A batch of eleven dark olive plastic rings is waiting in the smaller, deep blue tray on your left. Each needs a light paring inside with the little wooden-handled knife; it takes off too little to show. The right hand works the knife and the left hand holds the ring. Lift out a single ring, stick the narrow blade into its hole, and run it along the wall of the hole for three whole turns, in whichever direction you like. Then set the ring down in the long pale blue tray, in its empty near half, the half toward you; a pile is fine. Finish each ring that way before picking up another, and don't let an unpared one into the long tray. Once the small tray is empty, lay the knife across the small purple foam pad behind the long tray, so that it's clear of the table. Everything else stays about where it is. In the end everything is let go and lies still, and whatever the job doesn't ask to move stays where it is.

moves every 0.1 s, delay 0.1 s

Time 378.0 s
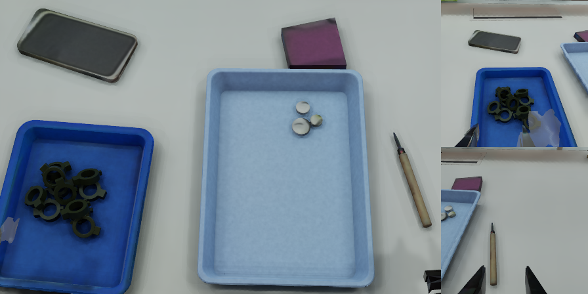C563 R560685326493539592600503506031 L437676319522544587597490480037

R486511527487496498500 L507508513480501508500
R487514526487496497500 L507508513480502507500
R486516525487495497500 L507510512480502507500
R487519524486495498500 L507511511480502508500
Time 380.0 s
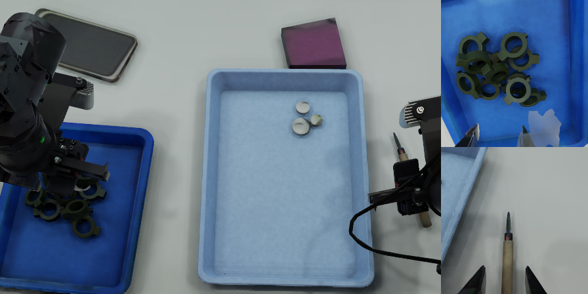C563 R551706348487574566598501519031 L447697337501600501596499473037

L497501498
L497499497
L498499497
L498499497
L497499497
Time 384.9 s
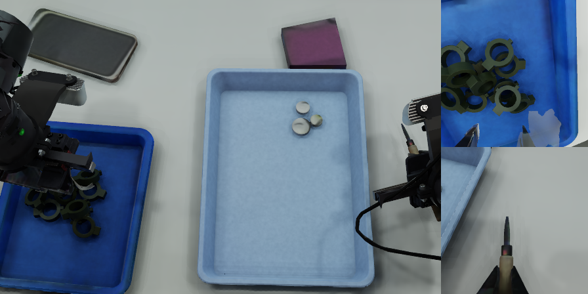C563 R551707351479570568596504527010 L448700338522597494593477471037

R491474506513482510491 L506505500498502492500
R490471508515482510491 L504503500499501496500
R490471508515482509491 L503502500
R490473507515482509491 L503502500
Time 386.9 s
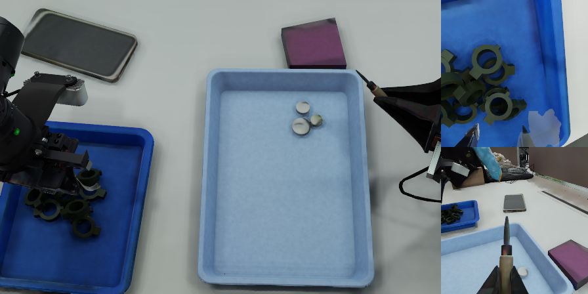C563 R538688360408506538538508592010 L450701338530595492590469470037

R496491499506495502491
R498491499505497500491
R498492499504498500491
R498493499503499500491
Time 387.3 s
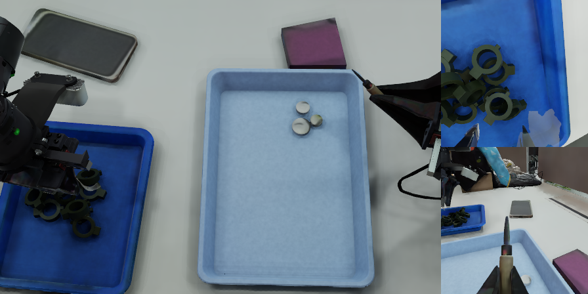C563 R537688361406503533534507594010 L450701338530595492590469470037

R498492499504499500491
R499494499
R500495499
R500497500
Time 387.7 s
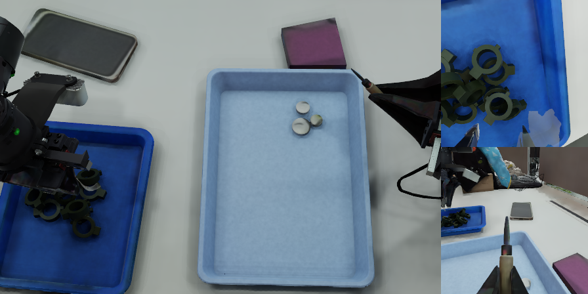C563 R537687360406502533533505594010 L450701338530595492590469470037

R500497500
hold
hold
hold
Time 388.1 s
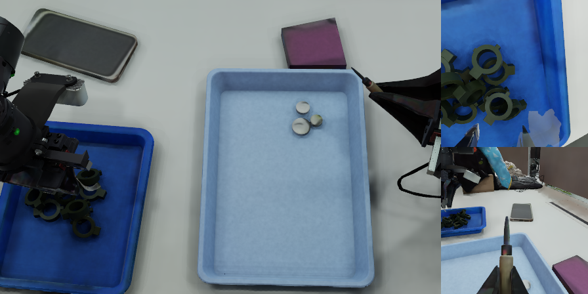C563 R537686360405502533533504594010 L450701338530595492590469470037

hold
L500503500499498501500
L501506500499497501500
L500506500499497502500
L500506501499496502500
L499507501499496503500
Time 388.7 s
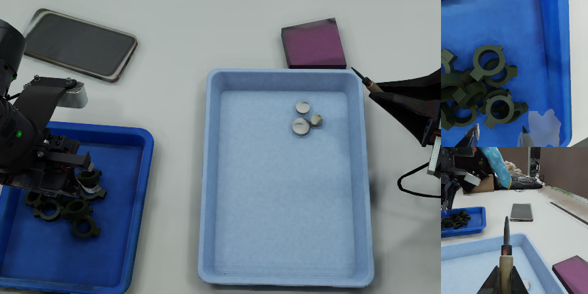C563 R537686360405502533533504594010 L450703338530595492591469473037

L499506500499496503500
L499506500499496503500
L500507500499496503500
L500506500499497503500
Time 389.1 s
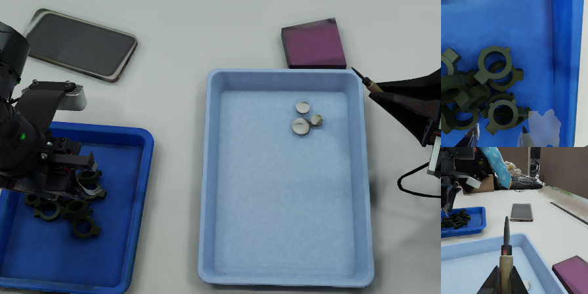C563 R537686360405502533533504594010 L450705338529595491593470478037

L500506500499498502500
L500507500
L500506500
L501506501
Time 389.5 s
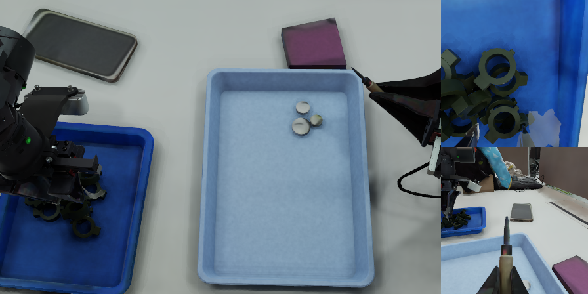C563 R537686360405502533533504594010 L450707338528596491594471480037

L501507501
L501506500
L501506500
L501507500
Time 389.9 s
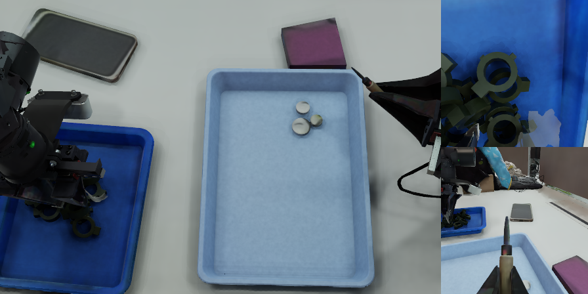C563 R537686360405502533533504594010 L451710338528596491594471480037

L501506500
L500503500
hold
hold
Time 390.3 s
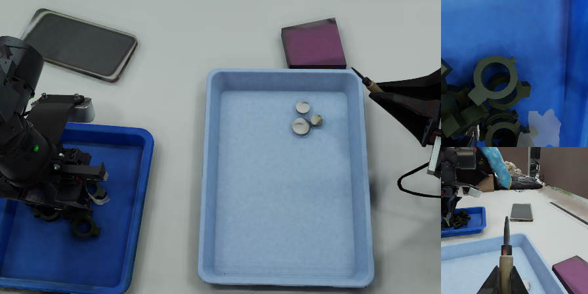C563 R537686360405502533533504594010 L451711338528596491594471480037

hold
hold
L500500500500499502464
L500500501500499501464
L500499501500499500475
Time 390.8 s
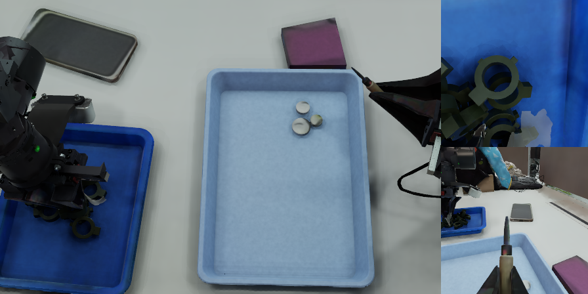C563 R537686360405502533533504594010 L451712338527596491594472481026

L500499500500500500475
L500499500500500500475
R487501498500497500491 L499487501501499499490
R474503495500495500491 L498475502
R464504493500493500491 L500471502504497495490
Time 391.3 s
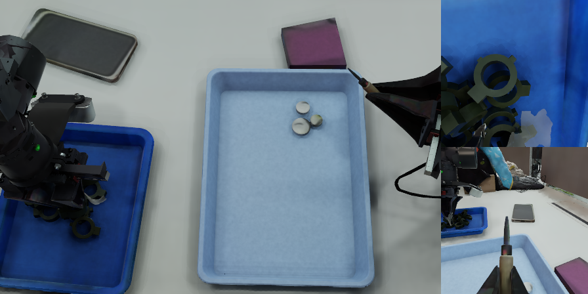C563 R534686360405502530530504595010 L451710338527596491594472481026

R463505493499494500491 L502474501506494491490
R465507494499495500491 L503478501507493489490
R465508495499495500491 L506479504508493489490
R464508495499494500491 L507479506509493489490
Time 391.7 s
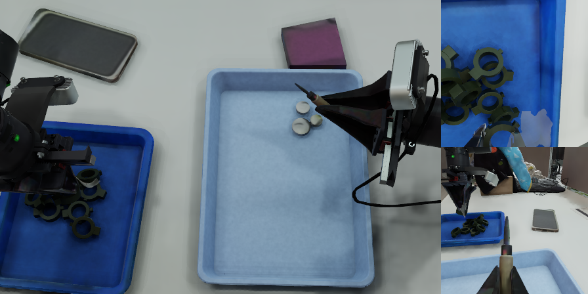C563 R520686356402502521521504598010 L452700339536593501592465485026

R465507495499494500491 L508479506509494489490
R464508494499494500491 L508479506508494489490
R464508494499494500491 L509479506508493488490
R464508494499494499491 L509480506508493488490
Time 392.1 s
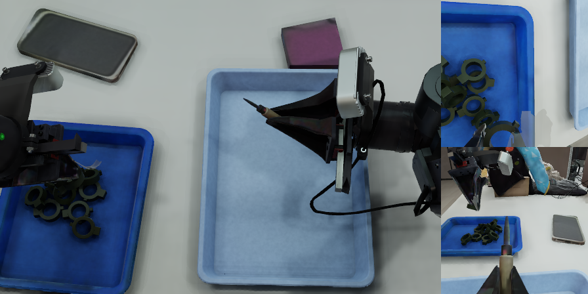C563 R506687353401501512512504599010 L454693341546588514589455488026

R464507494499494499491 L510479507509493488490
R464508495499495500491 L510478507509493489490
R465509494499495500491 L510478507509493489490
R465507494499494500491 L511479508509494489490
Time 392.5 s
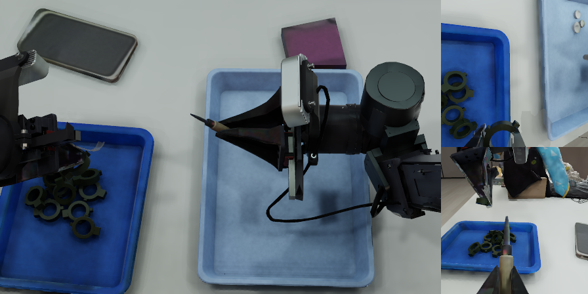C563 R491689349400501503503503600010 L457686342555579527583445492026

R468505495499495500491 L510481507508495489490
R473506496499496499491 L509483506507495491490
R479506497498497499491 L508485505506496492490
R486506499 L505488505505498494490
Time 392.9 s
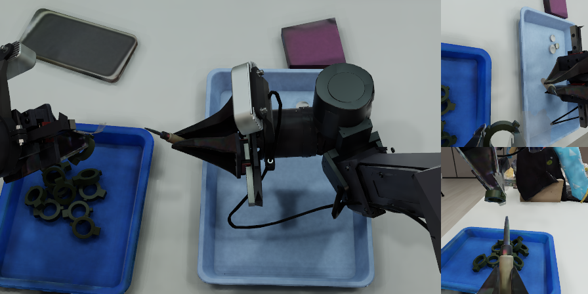C563 R480689346400501495495503600010 L459680345560570538577437494026

R489503500499499499491 L505490504505498495490
R490501501 L505490503504498496490
R491500500 L504490503504499496490
R492500499 L503492503504499497490
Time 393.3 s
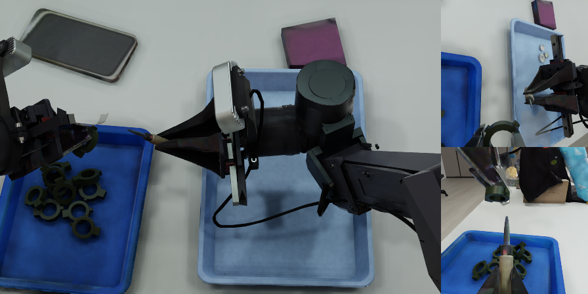C563 R476689346400501493493504600010 L460678346562566543575434494026

R492499500 L503493502504499497490
R492498501 L503492502504499497490
R493497501 L504491503504499497490
R494498500 L504493503503500497490
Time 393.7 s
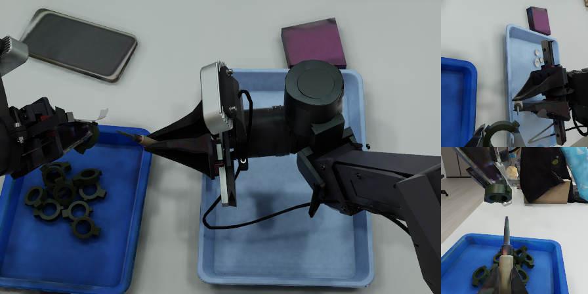C563 R473688345400502493493505600010 L461676346563563546573432494026

R497499501 L502495502502500498490
L502496501
L502496501
L501496501
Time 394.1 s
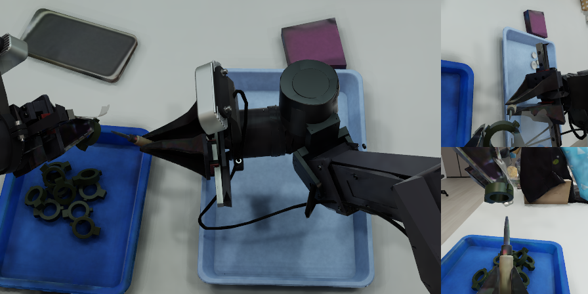C563 R472688345400502493493505600010 L461675346563562547572431494026

L501496501
L501497501
L501498500
hold
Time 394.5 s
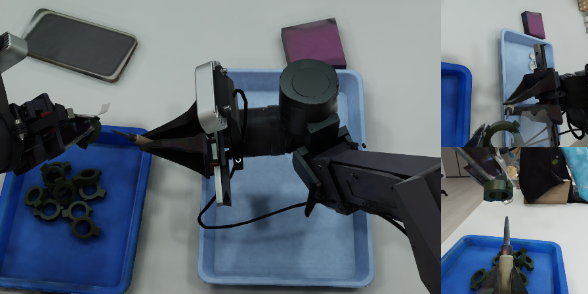C563 R472688345400502493494505600010 L462675347564561547572431493026

hold
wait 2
R500500496
R500501492
R496497492
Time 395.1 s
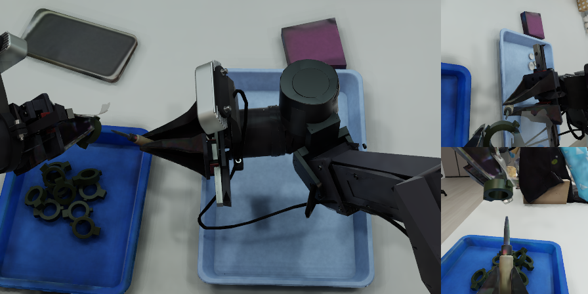C563 R472688345400502494494505600010 L462675347564561547571430493026

R492493495
R490490498
R489489499
R488491499
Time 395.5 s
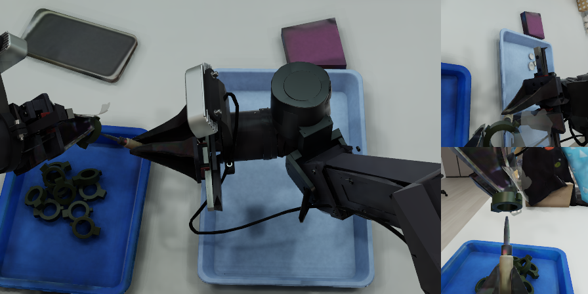C563 R469685343400502493494504600010 L462675347564561547571430493026

R487494498
R489500498
R492505499
R497505497
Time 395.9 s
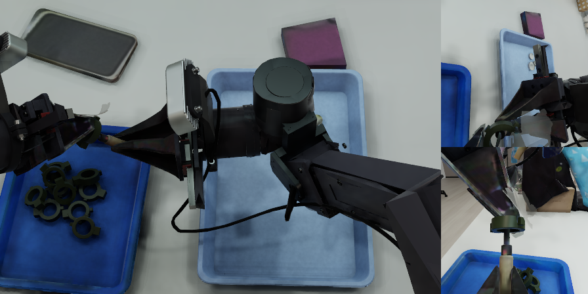C563 R465682343400502493493504600010 L462675347564561547571430493026

R501505494
R504502493
R506498493
R507495495
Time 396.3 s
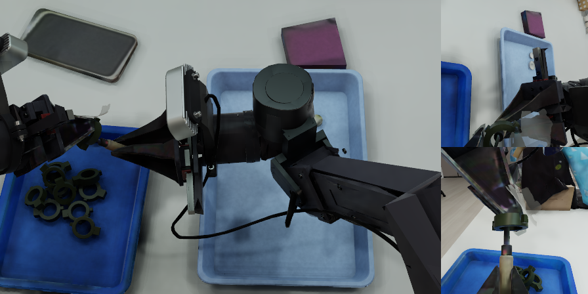C563 R465683341400503495495505600010 L462675346564561547571430493026

R508493499
R507494502
R506496504
R503498506
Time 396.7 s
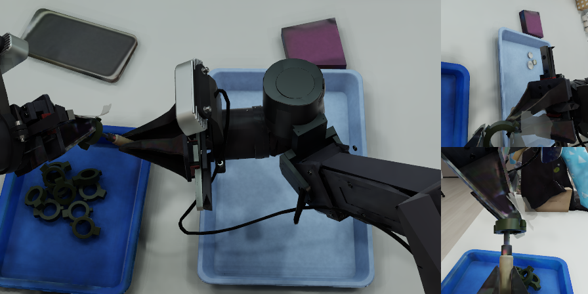C563 R468681342400502495495505600010 L462674346565560547571430492026

R502499508
R499502508 L499502500
R496506507 L499504499
R495509506 L500503498
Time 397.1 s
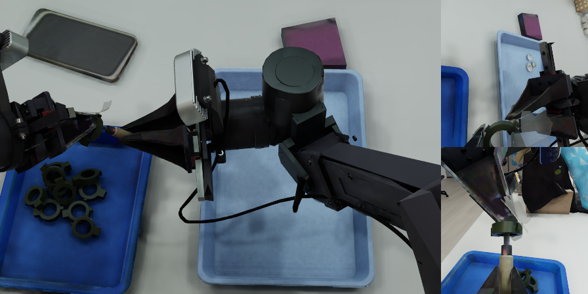C563 R467680344400502493493504600010 L462674347564560548571431491026

R494510505 L501502498
R493511502 L501502499
R493511499 L501500499
R495509496
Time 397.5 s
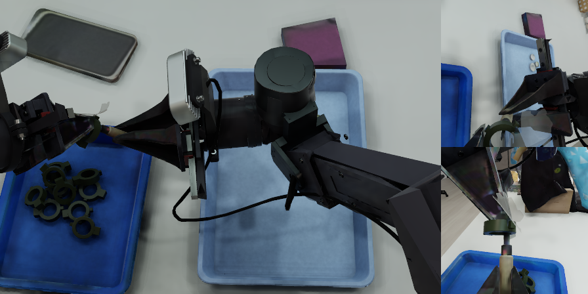C563 R465682345400502493493504600010 L461675347563561548572431493026

R496508493
R499506491
R502503490
R504499491 L501498502
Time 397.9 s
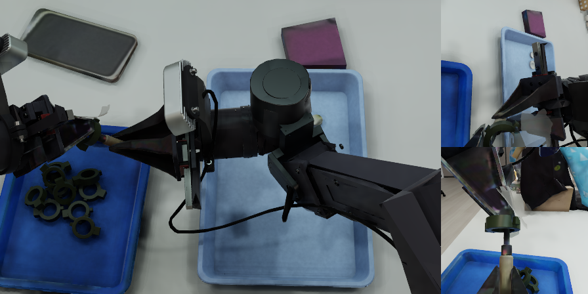C563 R464684343400502494494504600010 L461675346564561547572431493026

R505496493 L500498502
R507495495 L500498502
R508494498 L500499501
R507494502 L499500501
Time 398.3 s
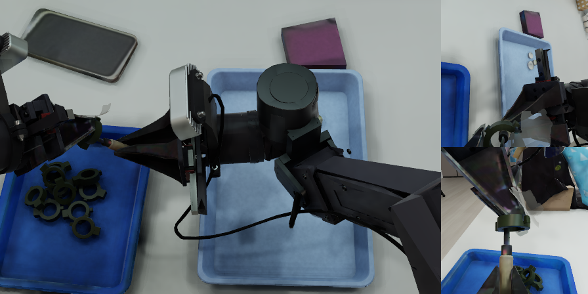C563 R466682341400503495495505600010 L462674346565560547571430492026

R506495504
R504498506
R502499507
R498502508 L499502499
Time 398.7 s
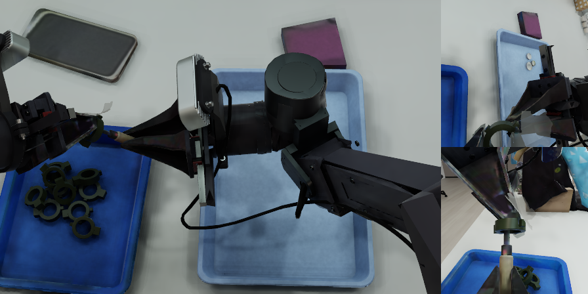C563 R468680343400502494494505600010 L462674347565560547571430491026

R496505508 L499503498
R495508506 L499503498
R494510505 L500502498
R493511502 L501501498
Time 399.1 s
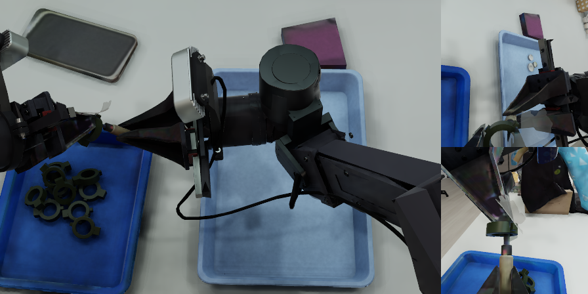C563 R466681345400502492492504600010 L462674347564561548572431492026

R493511499 L502500498
R495509496 L502499499
R497508493 L501498500
R499506491 L501498500
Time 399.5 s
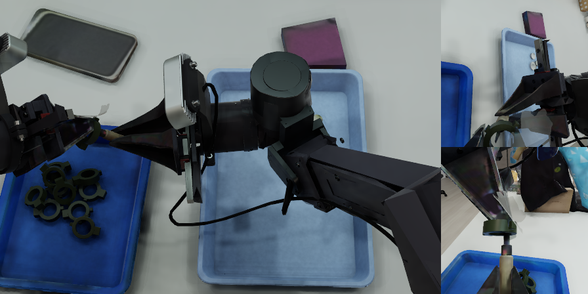C563 R464683344400502493493504600010 L461675347564561547572431493026

R502502491 L500498501
R504499491 L500497502
R506496493 L500498502
R507494496 L500498502
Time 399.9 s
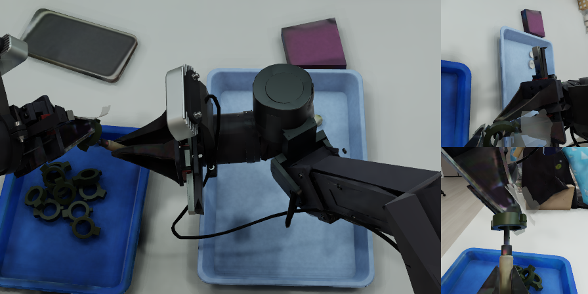C563 R465684341400503495495505600010 L462675346564561546571430493026

R508493499
R507494502
R506496503
R503498505
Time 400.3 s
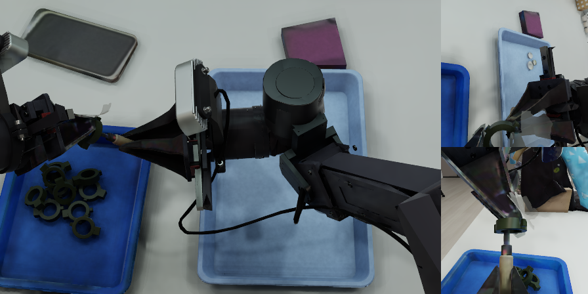C563 R468681342400502495495504600010 L462674346565560547571430492026

R501499507
R499501509 L499502499
R497505508 L499504498
R495508506 L499503498
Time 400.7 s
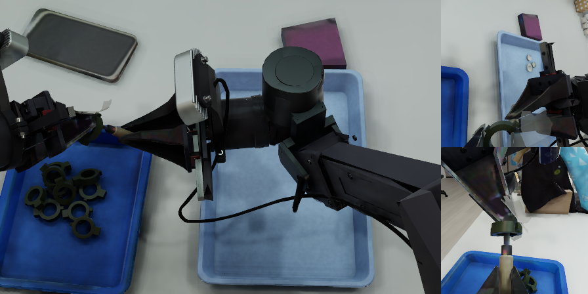C563 R467680344400502493493504600010 L462674347564560548571431491026

R494510505 L500502498
R493511502 L501502498
R493511499 L502500498
R495509496 L502499499
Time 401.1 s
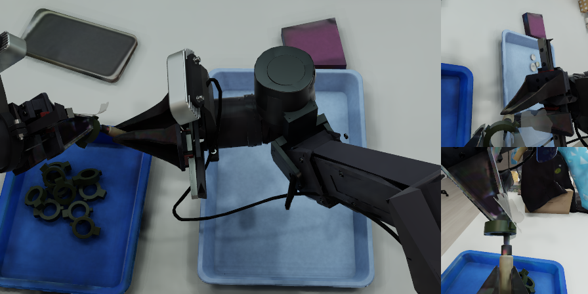C563 R465682345400502493493503600010 L461675347563561548572431493026

R497508493
R500506491
R502502491
R504499491 L500498502
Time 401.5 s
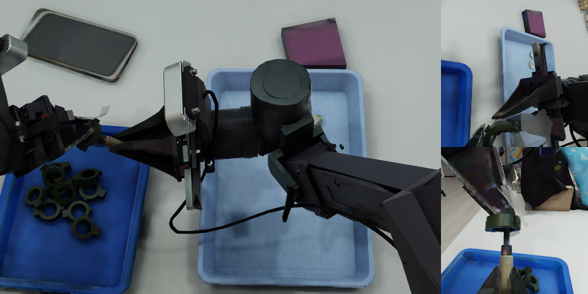C563 R464684343400502494494504600010 L462675346564561547572431493026

R505496493 L500498502
R506494495 L499498502
R508493498
R507494502
